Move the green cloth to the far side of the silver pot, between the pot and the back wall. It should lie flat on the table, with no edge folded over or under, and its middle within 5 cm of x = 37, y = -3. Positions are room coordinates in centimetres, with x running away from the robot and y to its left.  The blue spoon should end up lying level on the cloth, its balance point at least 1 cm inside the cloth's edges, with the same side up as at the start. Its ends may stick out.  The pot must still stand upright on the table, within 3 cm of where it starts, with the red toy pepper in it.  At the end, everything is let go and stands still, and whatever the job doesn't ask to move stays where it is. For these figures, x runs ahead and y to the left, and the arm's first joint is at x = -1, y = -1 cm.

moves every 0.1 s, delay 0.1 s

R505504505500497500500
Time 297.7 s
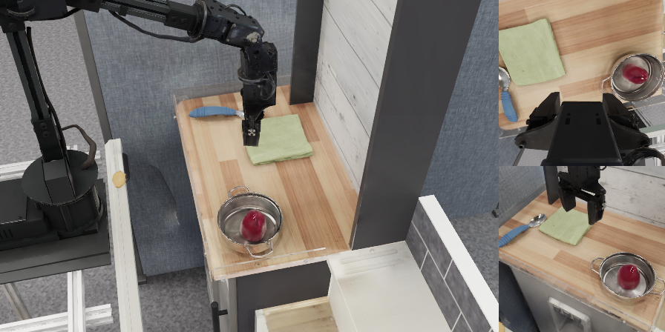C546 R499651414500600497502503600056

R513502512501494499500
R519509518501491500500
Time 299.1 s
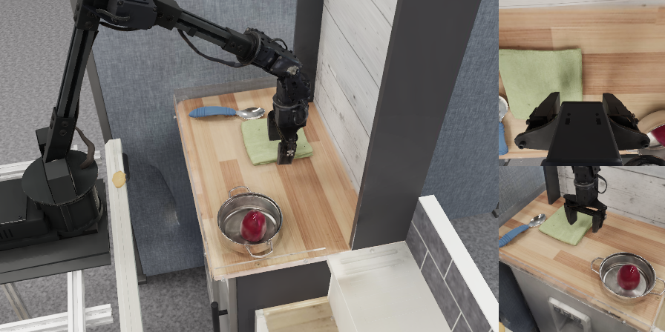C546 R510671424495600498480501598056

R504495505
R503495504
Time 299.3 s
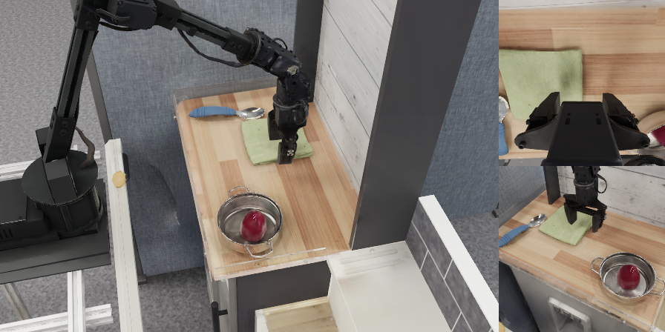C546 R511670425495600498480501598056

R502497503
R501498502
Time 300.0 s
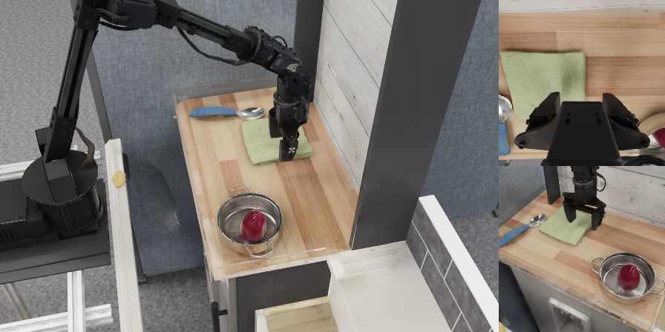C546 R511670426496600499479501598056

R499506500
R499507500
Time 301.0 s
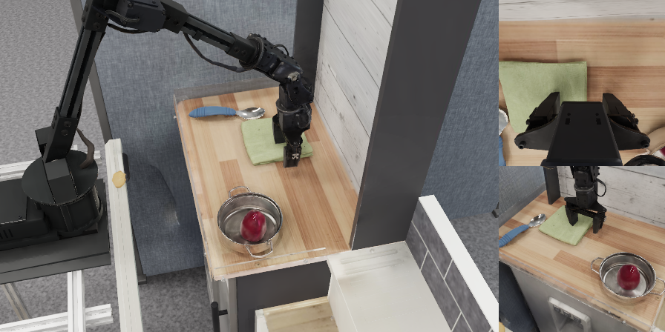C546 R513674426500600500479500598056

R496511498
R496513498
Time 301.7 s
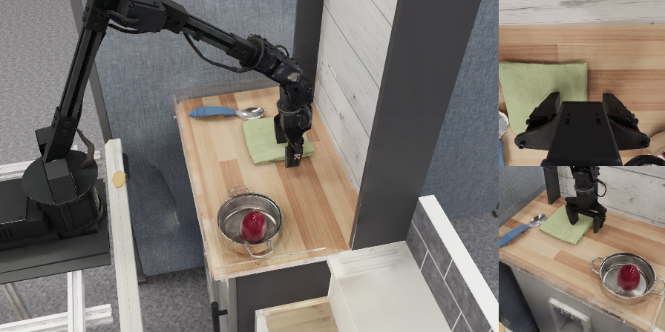C546 R514675427502600501479500598056

R497505499499500501460
R497505498499500501460
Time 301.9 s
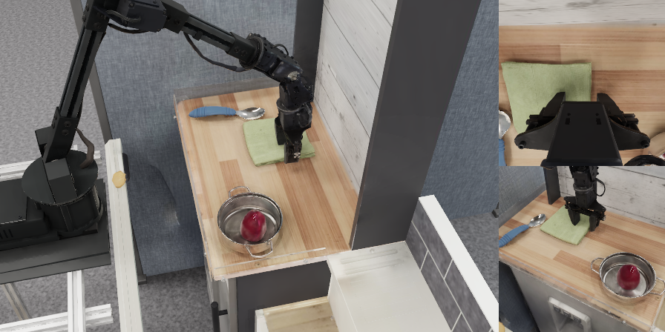C546 R514674428502600501478500598032

R497505497499500502477
R498503497499500502492
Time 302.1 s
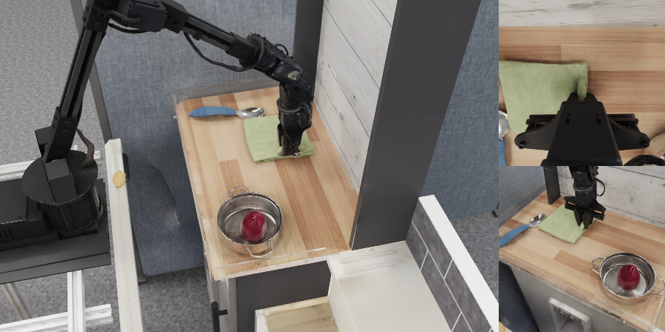C546 R514675428502600501478500598008

R498502497500501501492
R498503499500500501492
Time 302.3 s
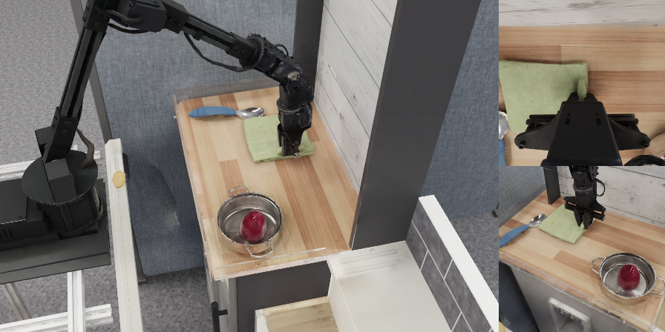C546 R514675428502600501478500598008

R498502499
R498502499
R498502499
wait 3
R501494496
R503487493
R507487486
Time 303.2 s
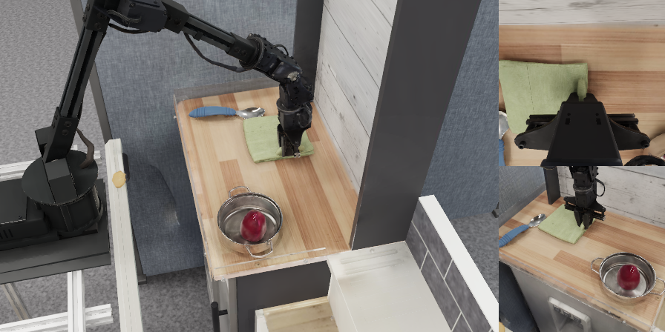C546 R514675427501600501477500597008

R511487479500500500492
R517489470
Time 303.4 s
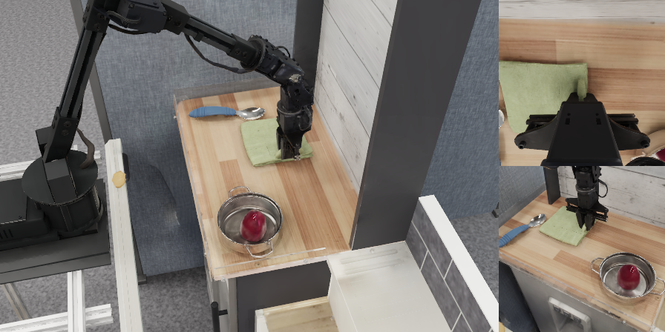C546 R514674424498600499475500597008

R521491465
R525490460501502498492
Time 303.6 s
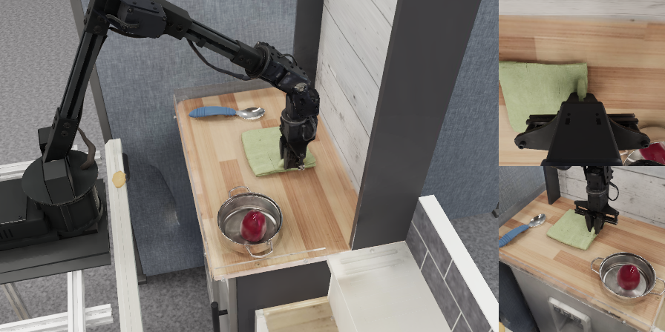C546 R515674418497600499474500597008

R525492458
R523493462500501498492
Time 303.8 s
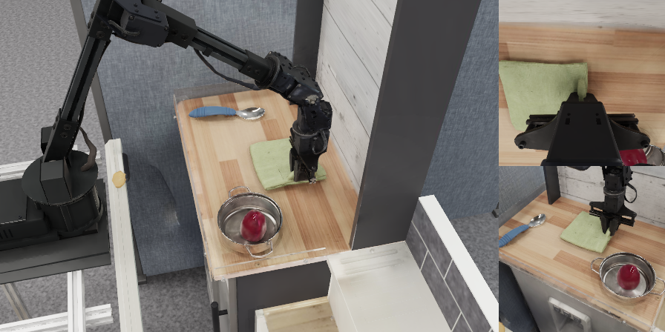C546 R519674410496600499474500596008

R521492466
R517492475
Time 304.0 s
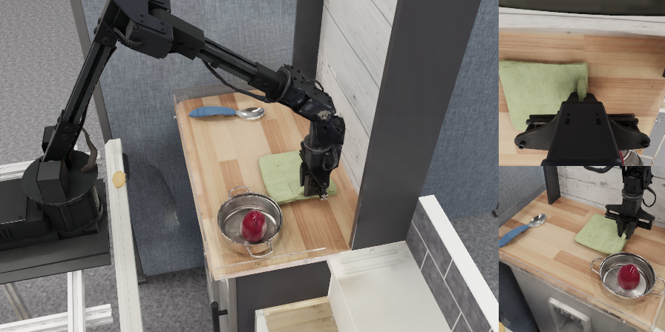C546 R522674403496600499474500597008

R513492482
R509492491
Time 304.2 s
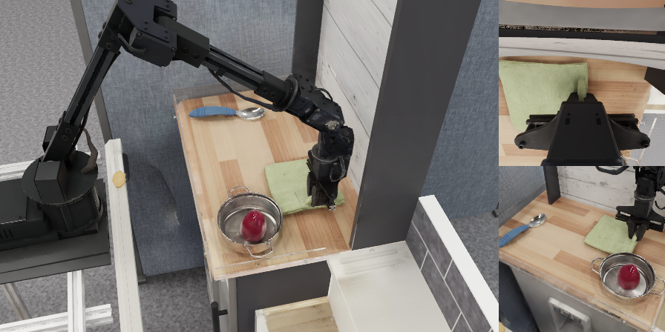C546 R524674399496600499474500597008

R507492497
R507491498
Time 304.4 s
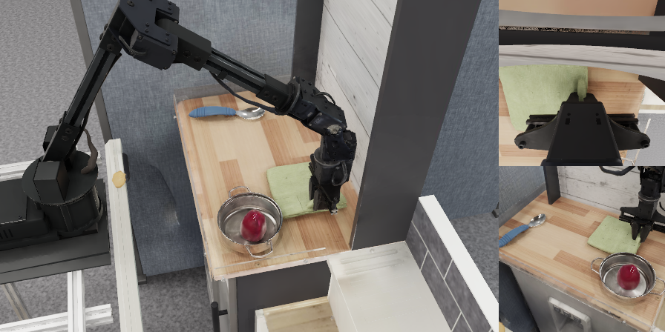C546 R525674398496600499475500597008

R506491499
R506491499
R507491498
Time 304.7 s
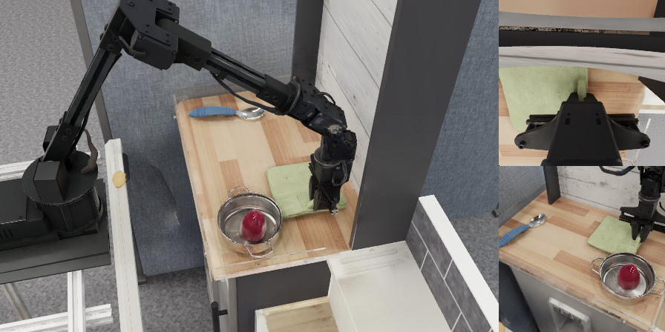C546 R525674398496600499475500597008

R504494499
R503496499
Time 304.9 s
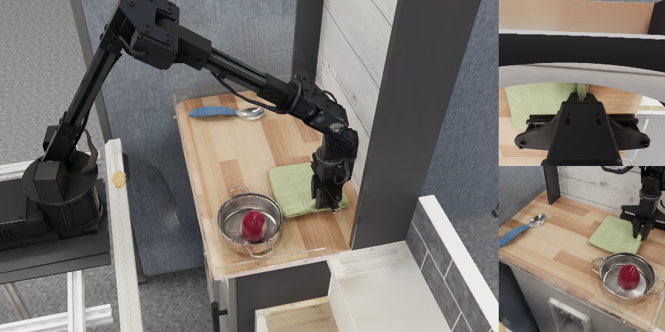C546 R526673398497600499475500597008

R501497499
hold
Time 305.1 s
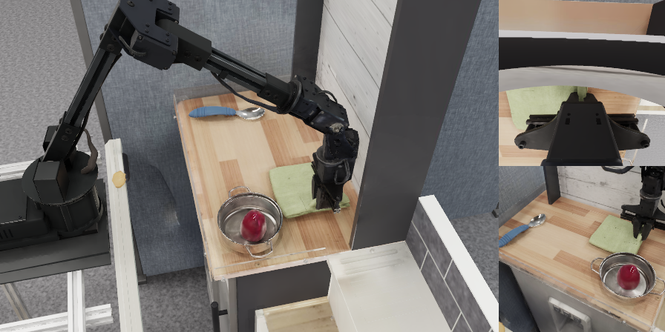C546 R526673397497600499475500597008

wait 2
R501500500500500500530
R500499500500500500530
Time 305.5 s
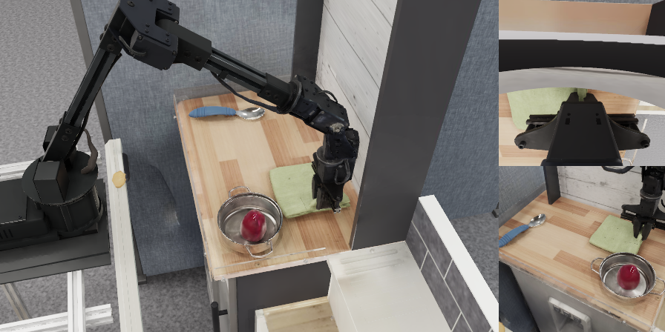C546 R526673397497600499475500597012

R500492500500500501521
R500483500
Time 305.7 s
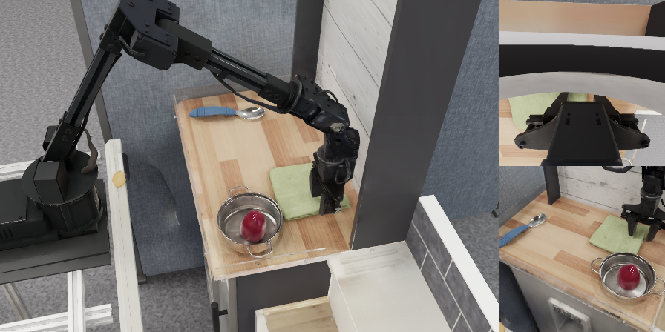C546 R526673397496600499475500597035

R494478509
R488475518500502498500
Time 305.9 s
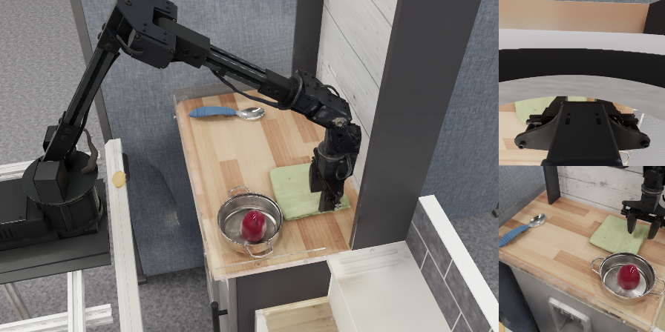C546 R526669397495600500475499597036

R479484532500503499500
R471495543501504500500
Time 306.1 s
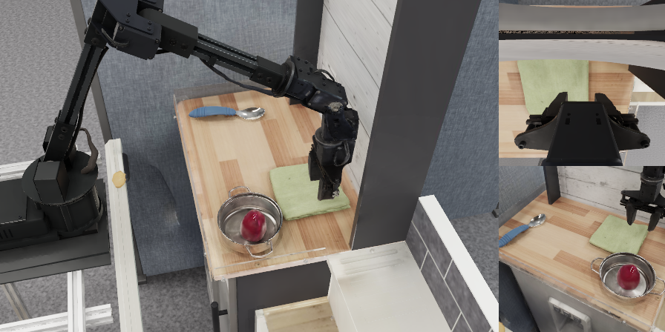C546 R524664400497600500479500598036

R465500551500503500500
R464499552500503499500
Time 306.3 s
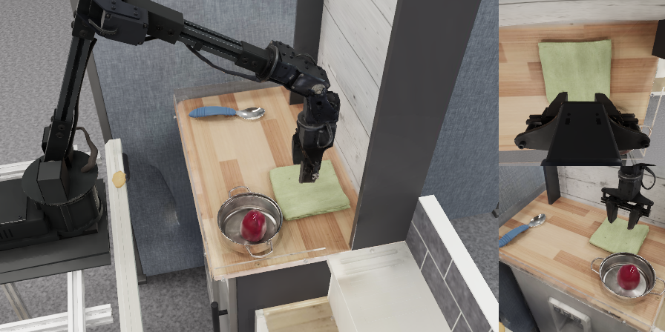C546 R517664408495600500483500599036

R464499553500503499500
R464500553501503499500
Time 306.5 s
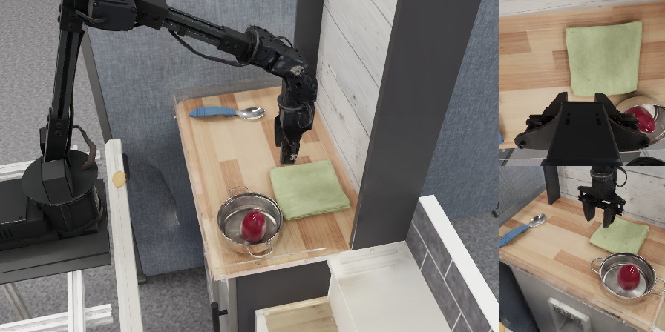C546 R510663418495600499488500599036

R463500553501502499500
R463500551500503500500
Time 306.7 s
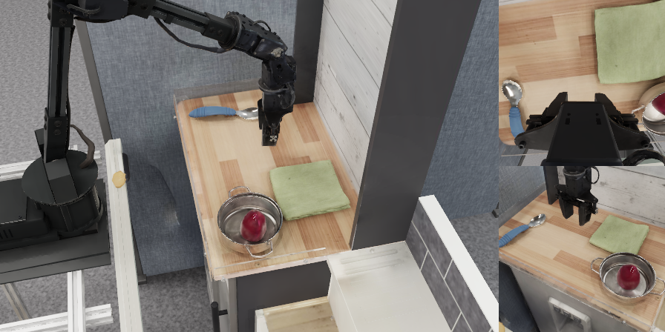C546 R503663427496600499492500600036

R463500551500502500500
R463500550501502499500
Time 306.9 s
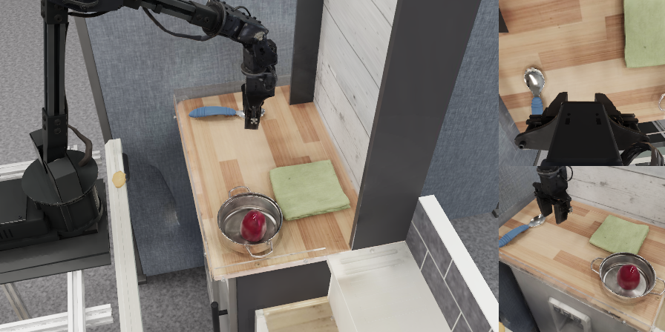C546 R497663437496600499496501600036

R467507543501503499500
R472513535500502500500
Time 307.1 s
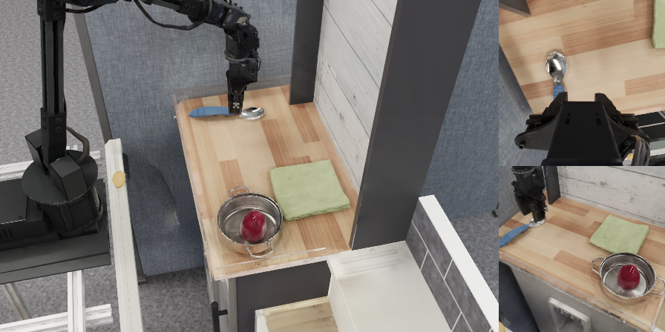C546 R490663446496600500500500600036

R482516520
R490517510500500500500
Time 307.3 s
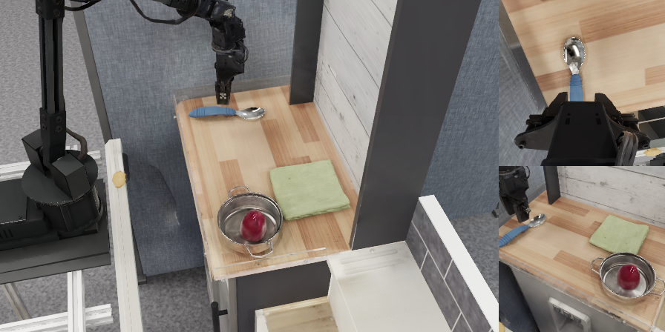C546 R486664452497600501502500600036

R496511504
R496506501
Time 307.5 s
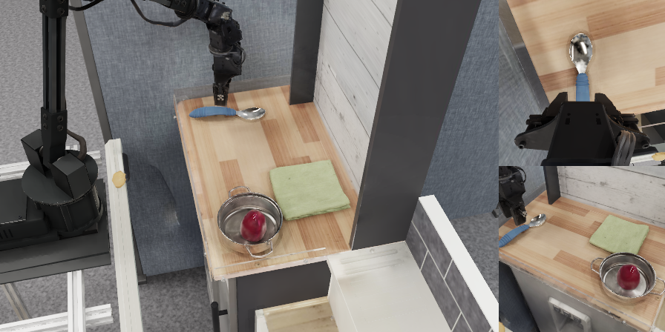C546 R486666454498600501502499600036

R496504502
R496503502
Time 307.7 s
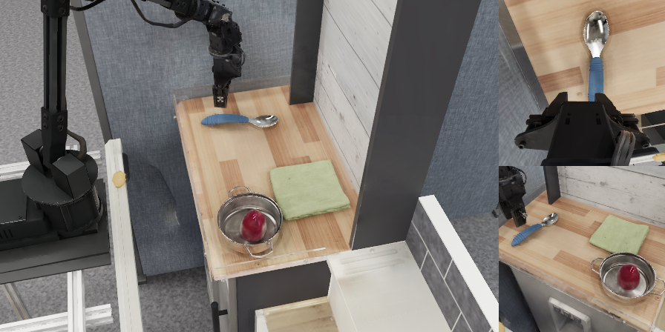C546 R485667453498600501502499600036

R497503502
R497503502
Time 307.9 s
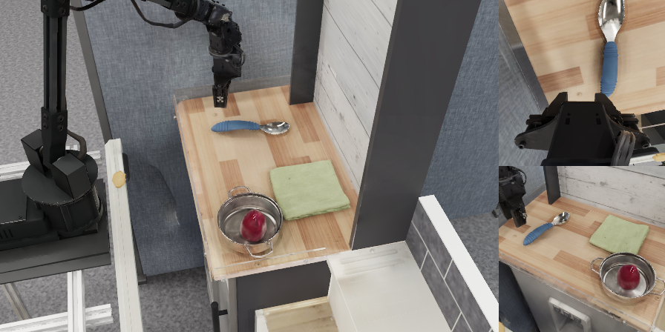C546 R485667454498600501502499600036

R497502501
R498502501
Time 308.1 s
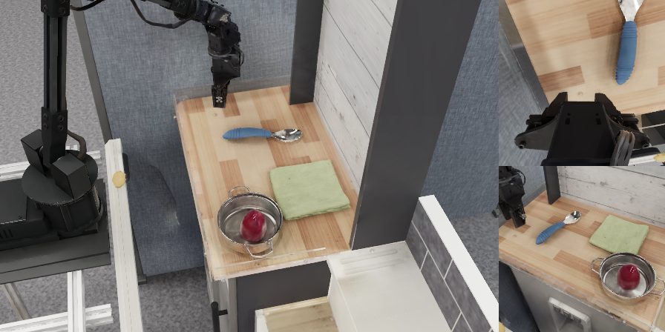C546 R485667454498600501502499600036

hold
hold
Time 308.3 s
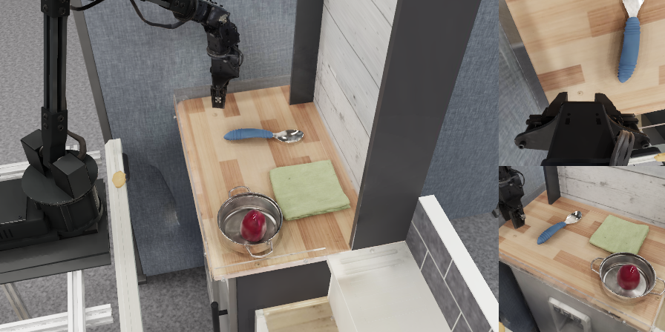C546 R485668454497600501502499600036

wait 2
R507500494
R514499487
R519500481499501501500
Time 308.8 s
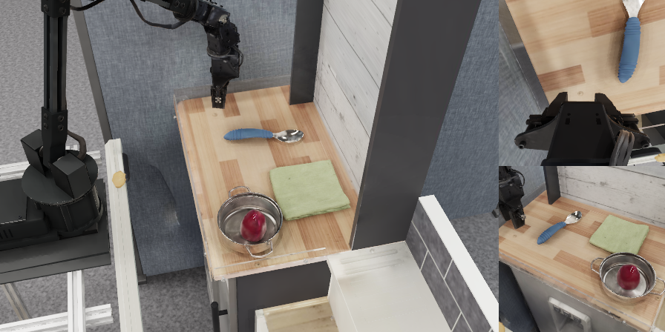C546 R485668454498600501502499600036

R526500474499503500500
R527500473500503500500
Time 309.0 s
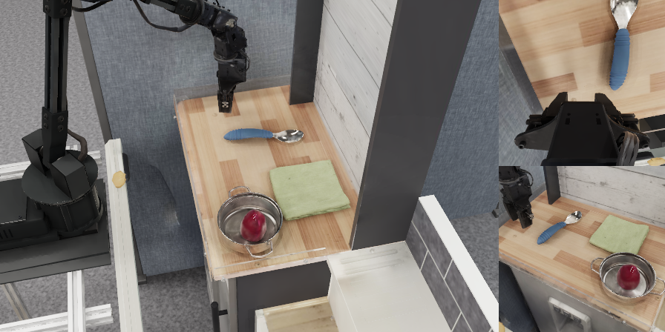C546 R489668450497600501502500600036

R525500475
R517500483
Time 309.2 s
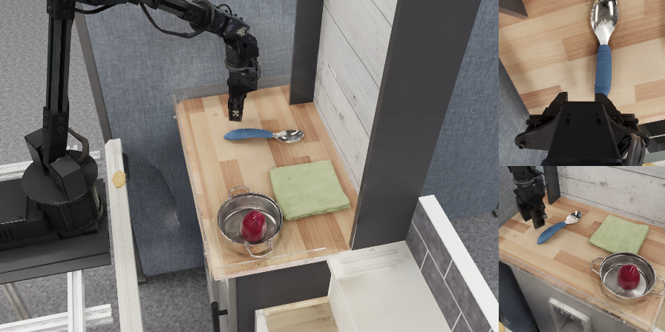C546 R493668445497600500503500600036

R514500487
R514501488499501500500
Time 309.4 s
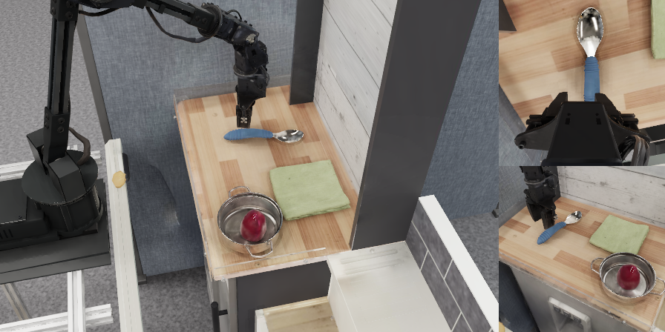C546 R496669442497600500504500600036

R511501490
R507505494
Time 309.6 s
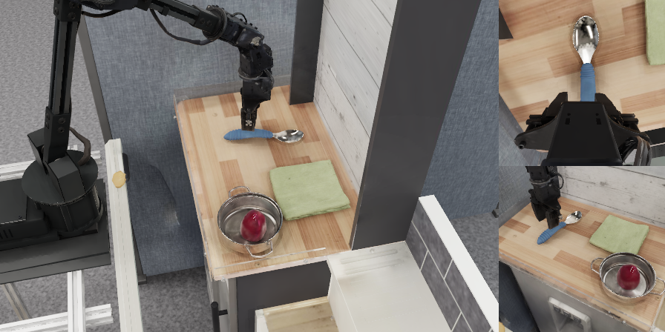C546 R498669440497600500506500600036

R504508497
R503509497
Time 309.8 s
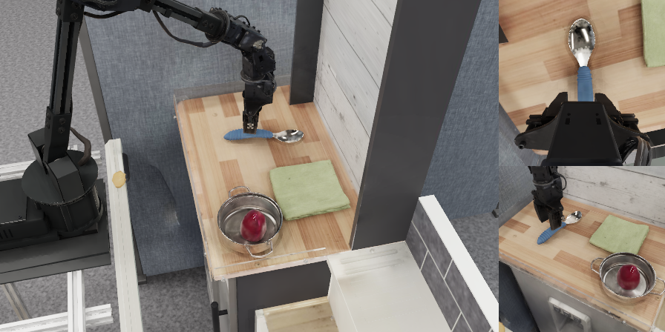C546 R498670440497600500506500600036

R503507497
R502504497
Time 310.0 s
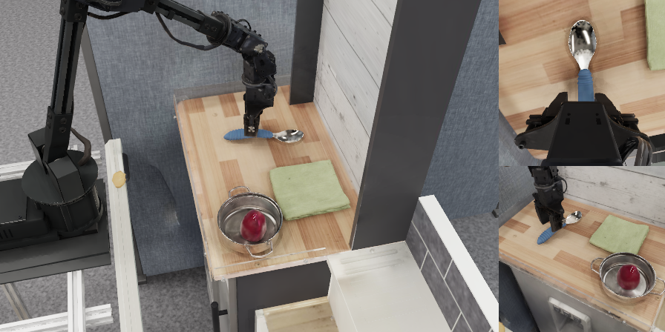C546 R499672440497600500506500600036

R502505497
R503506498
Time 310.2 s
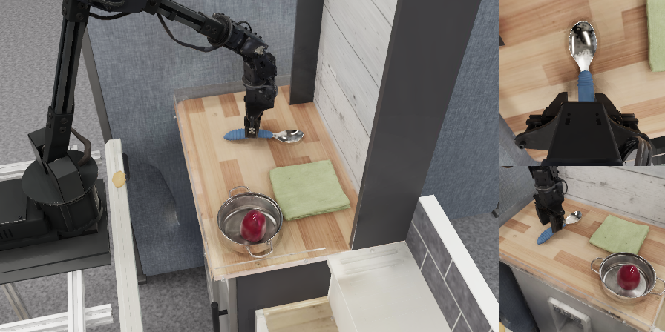C546 R499673440497600500506500600036

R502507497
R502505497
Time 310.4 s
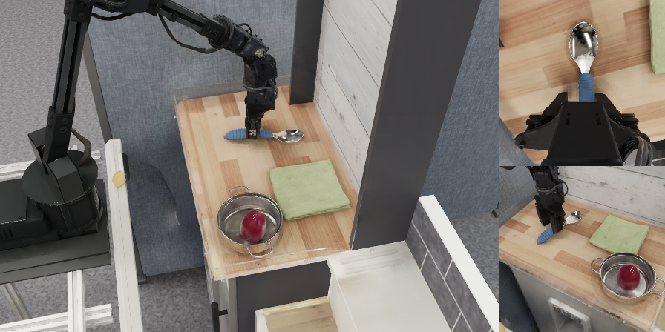C546 R499674440498600500506500600036

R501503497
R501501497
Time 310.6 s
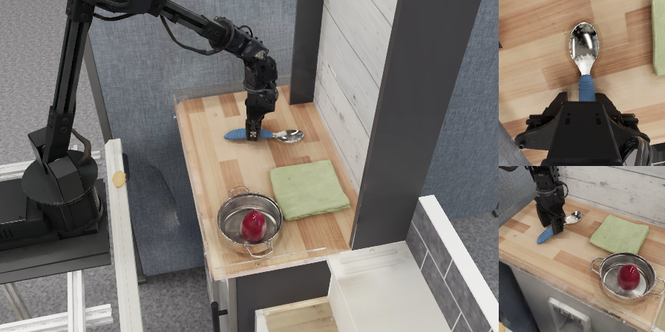C546 R500675440498600500506500600036

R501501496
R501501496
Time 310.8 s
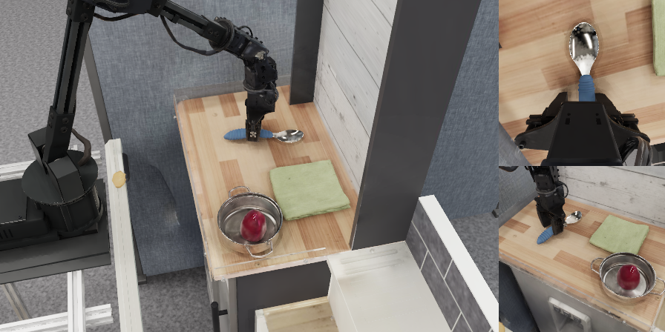C546 R500675440498600500506500600036

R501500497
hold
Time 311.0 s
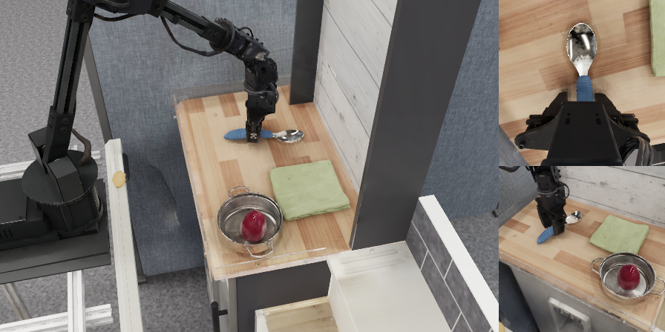C546 R500675439497600500506500600036

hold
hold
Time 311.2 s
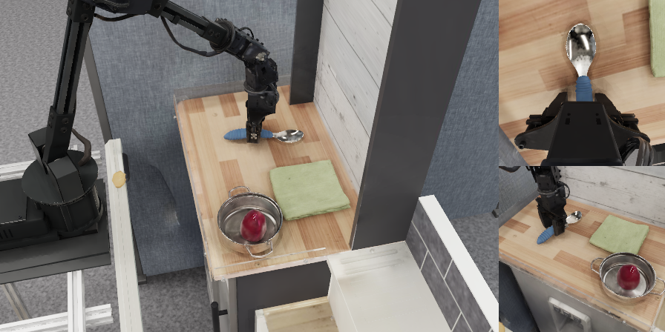C546 R500675439497600500506500600036

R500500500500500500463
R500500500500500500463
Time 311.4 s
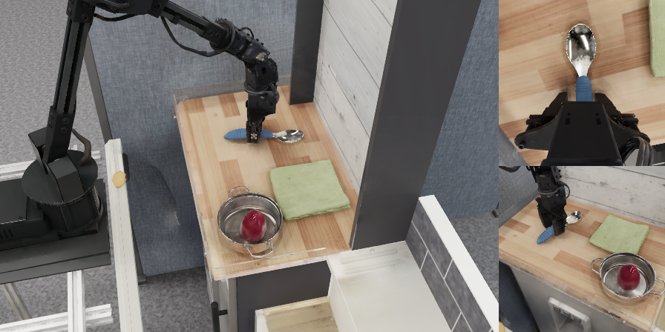C546 R500675439497600500506500600029

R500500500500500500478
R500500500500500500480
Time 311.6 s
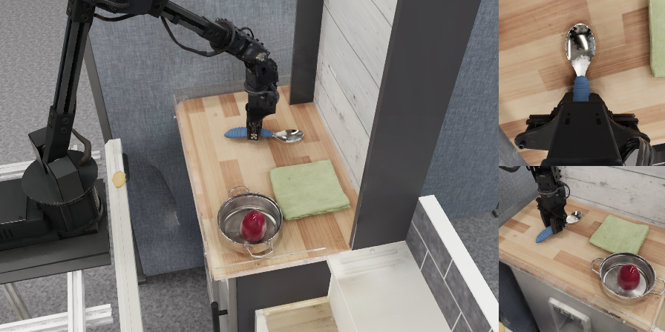C546 R500675439497600500506500600021

R500500500500500500480
R500500500500500500480
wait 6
R500493500
R500486500
R503476496501501500490
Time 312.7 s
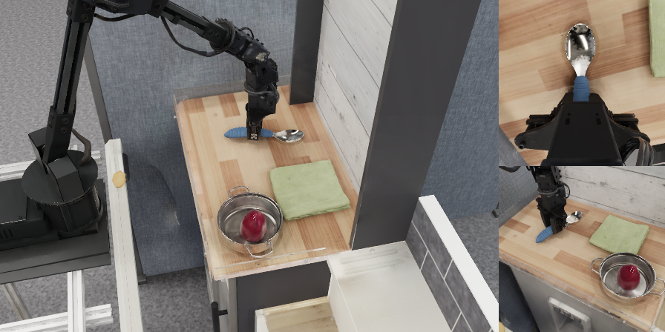C546 R500675439497600500506500600021

R505468492501503500490
R516474480501510498490
